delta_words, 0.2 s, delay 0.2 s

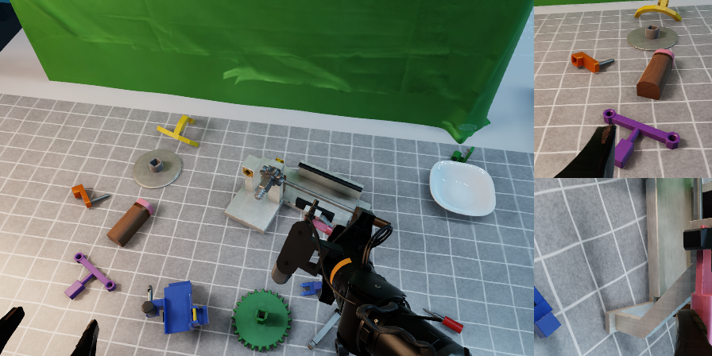R 110 547 272, 2 66 75, 38 -70 61, 13. L -292 539 135, 12 29 95, 98 9 -15, 100. Camera 661, 0 82 58, 100 0 0

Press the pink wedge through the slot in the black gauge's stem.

R left 8 up 1 away 6 cw 1 tipright 1 close 13 L right 0
